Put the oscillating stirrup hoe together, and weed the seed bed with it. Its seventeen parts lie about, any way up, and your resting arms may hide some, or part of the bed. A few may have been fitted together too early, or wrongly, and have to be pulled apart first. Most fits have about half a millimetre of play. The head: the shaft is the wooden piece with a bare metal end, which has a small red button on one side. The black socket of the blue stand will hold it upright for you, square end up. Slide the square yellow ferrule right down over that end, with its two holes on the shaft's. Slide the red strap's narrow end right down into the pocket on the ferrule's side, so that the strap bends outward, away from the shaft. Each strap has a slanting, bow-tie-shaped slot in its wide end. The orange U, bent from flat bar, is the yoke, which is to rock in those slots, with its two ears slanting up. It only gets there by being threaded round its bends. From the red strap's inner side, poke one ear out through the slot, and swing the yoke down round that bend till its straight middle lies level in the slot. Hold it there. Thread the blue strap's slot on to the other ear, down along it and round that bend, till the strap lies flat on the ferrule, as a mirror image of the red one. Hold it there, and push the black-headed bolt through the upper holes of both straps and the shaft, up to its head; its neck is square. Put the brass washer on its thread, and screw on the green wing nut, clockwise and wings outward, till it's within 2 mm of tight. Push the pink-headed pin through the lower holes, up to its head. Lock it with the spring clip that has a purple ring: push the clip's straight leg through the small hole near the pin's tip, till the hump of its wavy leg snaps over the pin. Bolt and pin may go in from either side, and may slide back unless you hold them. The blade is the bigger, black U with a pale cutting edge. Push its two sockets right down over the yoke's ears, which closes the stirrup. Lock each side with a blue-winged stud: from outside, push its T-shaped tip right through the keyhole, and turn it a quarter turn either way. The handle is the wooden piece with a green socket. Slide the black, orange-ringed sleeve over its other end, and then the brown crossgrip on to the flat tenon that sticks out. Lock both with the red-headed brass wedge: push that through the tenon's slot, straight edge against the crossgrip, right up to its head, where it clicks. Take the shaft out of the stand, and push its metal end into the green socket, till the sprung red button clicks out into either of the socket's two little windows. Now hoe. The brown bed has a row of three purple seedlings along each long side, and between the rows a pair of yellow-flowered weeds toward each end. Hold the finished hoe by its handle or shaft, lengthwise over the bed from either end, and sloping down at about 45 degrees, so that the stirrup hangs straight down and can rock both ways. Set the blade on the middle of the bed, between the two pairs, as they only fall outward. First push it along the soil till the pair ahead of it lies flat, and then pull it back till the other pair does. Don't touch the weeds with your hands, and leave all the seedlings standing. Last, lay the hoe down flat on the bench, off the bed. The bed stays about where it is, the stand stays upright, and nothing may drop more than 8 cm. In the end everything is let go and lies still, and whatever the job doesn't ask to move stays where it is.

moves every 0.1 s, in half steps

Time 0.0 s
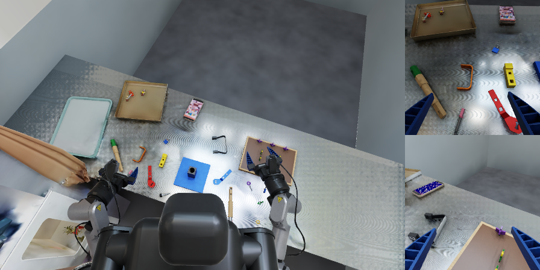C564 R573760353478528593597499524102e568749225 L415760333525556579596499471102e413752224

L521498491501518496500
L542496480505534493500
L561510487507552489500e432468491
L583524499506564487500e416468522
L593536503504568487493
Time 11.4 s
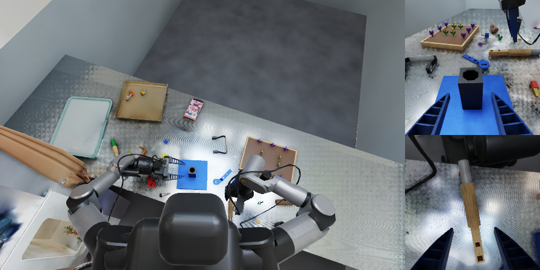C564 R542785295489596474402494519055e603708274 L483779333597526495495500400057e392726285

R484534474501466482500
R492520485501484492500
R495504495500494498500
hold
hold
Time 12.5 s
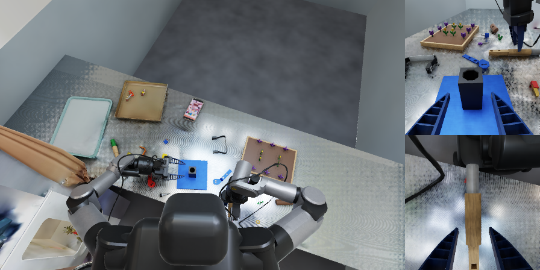C564 R540793291498597474400500507042e599709279 L483779333597526495495500400057e392726285

R501520492e502472514
R508514497
R501512496
R499512496
R499514494e498480512
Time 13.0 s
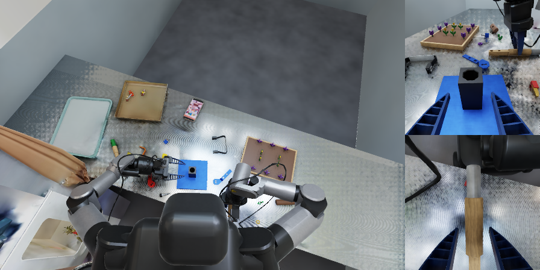C564 R540797290498597474400500507041e599707281 L483779333597526495495500400057e392726285

R499512494e496474517
R506508499
R502506500
hold
Re499490506
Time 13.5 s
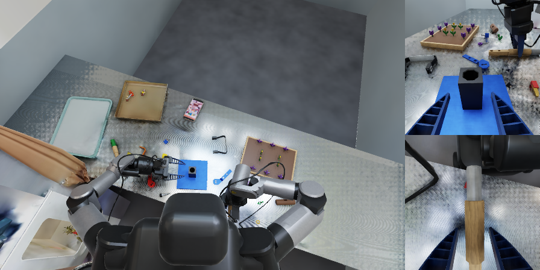C564 R541799289498597474400500507041e598704283 L483779333597526495495500400057e392726285

Re499490506
hold
hold
hold
R500500500500502500460
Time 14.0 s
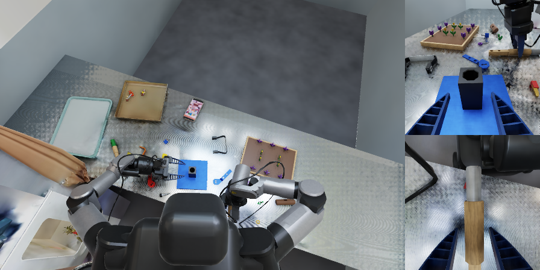C564 R541799289498597474400500507034e598703284 L483779333597526495495500400057e392726285

R500500500500502500460
R500500500500500500475
R500500500500500500478
R500500498500500500478
R500500498500500500478
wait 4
R500488500
R500478502500498500490
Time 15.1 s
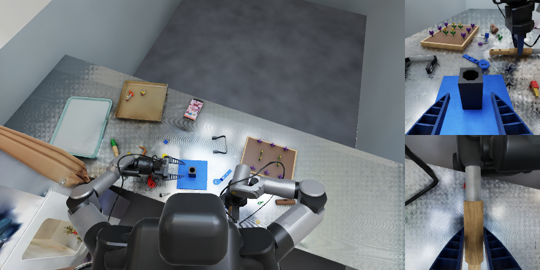C564 R541797289498596474400500508024e598702284 L483779333597526495495500400057e392726285

R501456504
R501438504
R499458506e503460506
R499486506e499476506
hold
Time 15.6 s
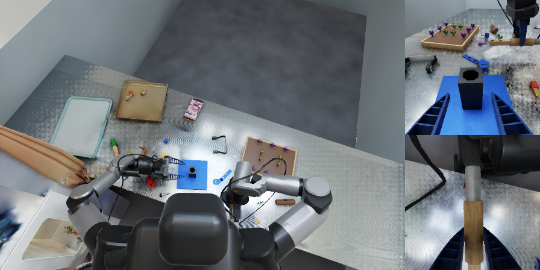C564 R541789289498597474400500507024e599695284 L483779333597526495495500400057e392726285

hold
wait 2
R491480505491514511490
R482462513483526521490
R480458529476542528490
R472460530466552533490
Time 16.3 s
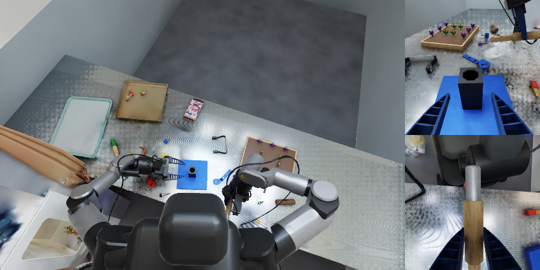C564 R536781291474588461406486530024e602693281 L483779333597526495495500400057e392726285

R477466536462554530490
R474470534457554526490
R474472530453552525490
R474474528453550523490
R475476526450548519490
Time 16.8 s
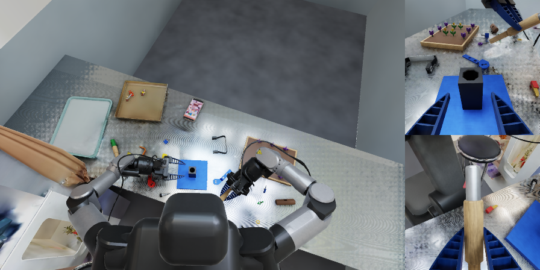C564 R528771298434558452435490576024e601699280 L483779333597526495495500400057e392726285

R475476526446548520490
R473478526444546518490
R475480524444542516490e484536504
R475480522442540516490e486534500
R479482521439540514490
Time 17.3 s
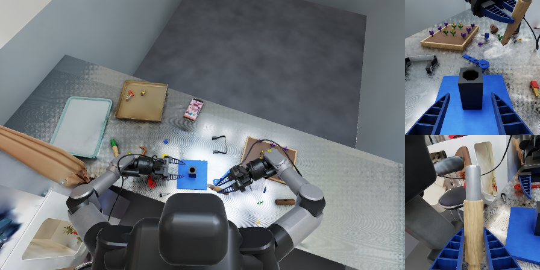C564 R520764305409522464470528591024e598709280 L483779333597526495495500400057e392726285

R476482519440538516490
R476482519438534517490
R474484518435532515490
R474484520435532515490
R476482517436530517490
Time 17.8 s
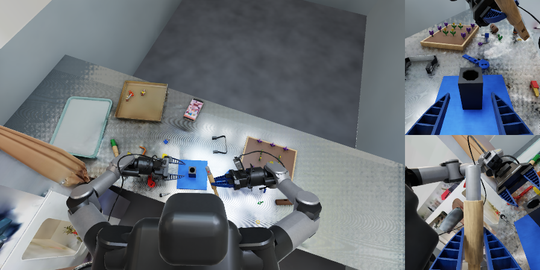C564 R514758312401493491489574567024e598716275 L483779333597526495495500400057e392726285

R476482515436528517490
R476482515434526517490
R476482515434524517490
R476484515434524519490e515512451
R476482515434524519490e515512447
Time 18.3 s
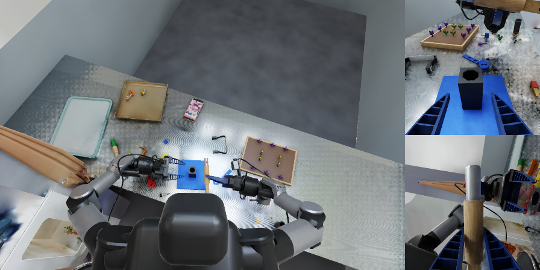C564 R507753319405483524486598514024e602719265 L483779333597526495495500400057e392726285

R476480517434524521490
R476480515435522523490
R476482515435520523490
R476480515435520523490
R474480516435520523490
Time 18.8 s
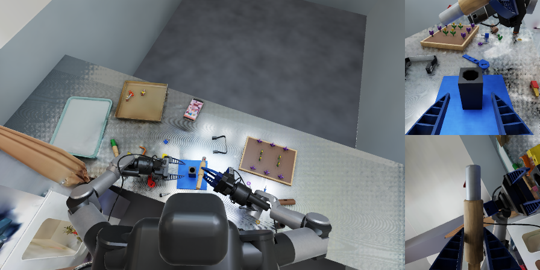C564 R501749325416489554464584460024e604720255 L483779333597526495495500400057e392726285

R474480516435520525490
R476482515439518525490e487536435
R476482513443518526490e468560414
R486482516455518522490
R489482512466514517490
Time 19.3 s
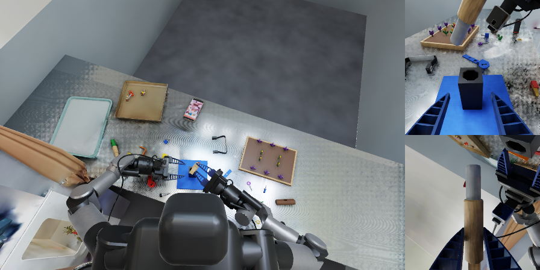C564 R494747329426507567443546432024e595732238 L483779333597526495495500400057e392726285

R494488515468514515490
R499486520466516517490
R495490525455522522490
R487492526445524526490
R491510519462518519490e426524502
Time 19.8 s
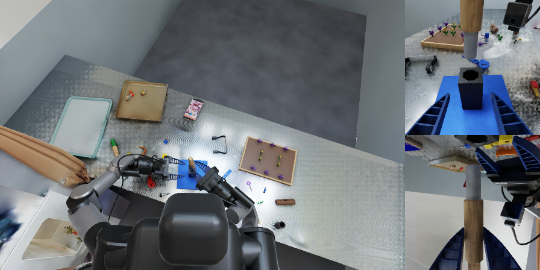C564 R491747333434523571428506431024e562750221 L483779333597526495495500400057e392726285

R496526515483510510490e495504507
R496530503492502503490
R498508500
hold
hold
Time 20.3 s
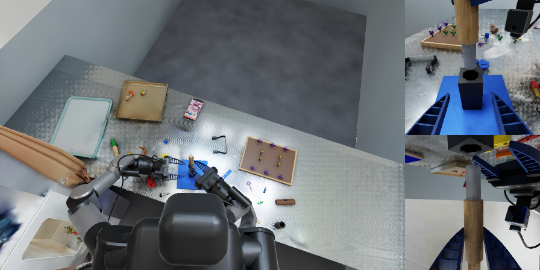C564 R491750334435525572426500433024e561750222 L483779333597526495495500400057e392726285

hold
R500506500
R500512502500500498490
R502516500
R502514500e525496507
R500514500e527494508
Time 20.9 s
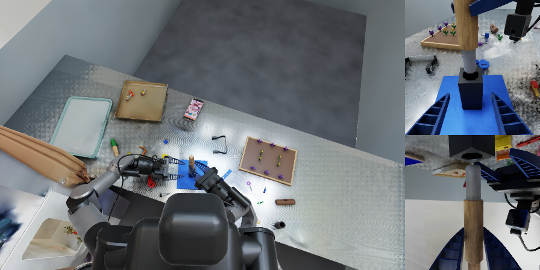C564 R491753334435525572426500433024e563750222 L483779333597526495495500400057e392726285

R500510500
hold
hold
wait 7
R500520502
R500536502
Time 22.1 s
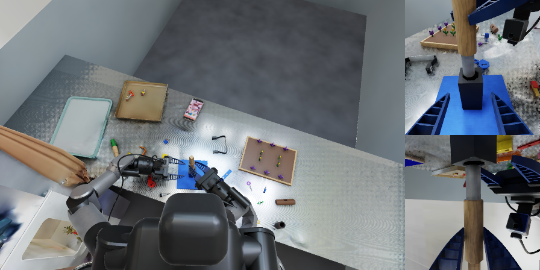C564 R491756334435525572426501433024e566749223 L483779333597526495495500400057e392726285

R500536498499500496490
R500528498
R500524498
R500526498
R500522498
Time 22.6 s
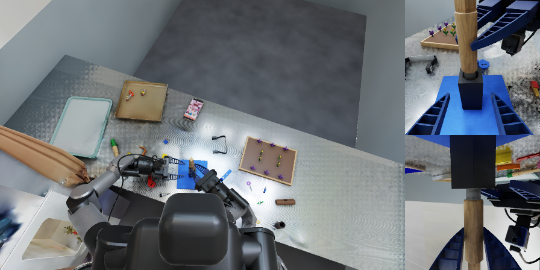C564 R491762334435526572426501433024e568749223 L483779333597526495495500400057e392726285

R500518500
R500510500
R500510500
R500512500
R500514500
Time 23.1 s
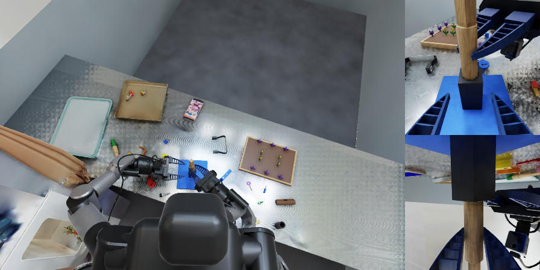C564 R491765334435526572426501433024e569748223 L483779333597526495495500400057e392726285

R500508500e511498507
R500506500e509498505
R500506500
R502506500
R502506500
R502506498
R500506498
R500504500
R502504500
R502504500
R500504500
R500504500
R502504500
R502510500
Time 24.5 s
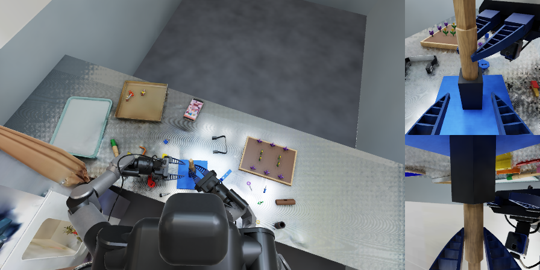C564 R491766334435525572426501433024e570748224 L483779333597526495495500400057e392726285

R500516500500500502490
R500516500
R502520498
R502514498502500500490
R502512500
